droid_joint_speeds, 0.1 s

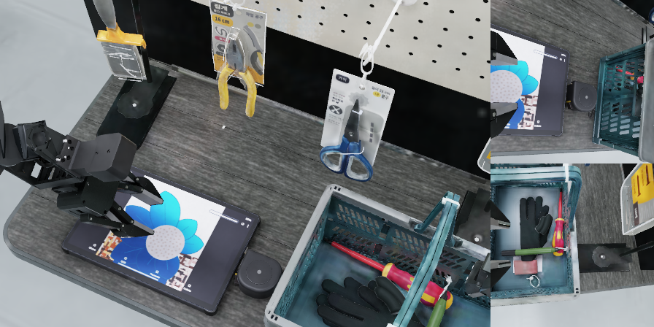R joints -84 -60 95 -92 -142 47 -47, 490 -259 254, 25 17 -95, -1 -98 -18, 32. L joints -34 54 -62 -94 22 20 -36, 464 177 105, 26 -58 -77, -96 -24 -15, 39. Camera 121 -151 943, 48 25 -84, 45 -89 0

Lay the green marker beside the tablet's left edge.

[0.32, 0.34, 0.11, 0.40, 0.57, -0.18, 0.61, 0.72, 0.00, 0.00, 0.00, 0.00, 0.00, 0.00, 0.00, 0.62]
